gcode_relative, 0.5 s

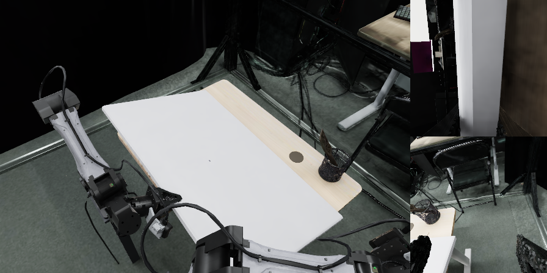R 445 -488 313, 90 8 -42, -3 -97 -23, 80. L 157 -11 157, 90 -23 -37, -37 3 -93, 24. Camera -49 -412 953, 40 52 -75, 79 -61 0

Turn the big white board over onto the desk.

T1 G91 G1 X0.0 Y0.0 Z0.0 A0.0 B0.0 C0.0 S80.5
T2 G91 G1 X-4.4 Y-0.1 Z-45.7 A-1.2 B-6.1 C0.2 S0.0
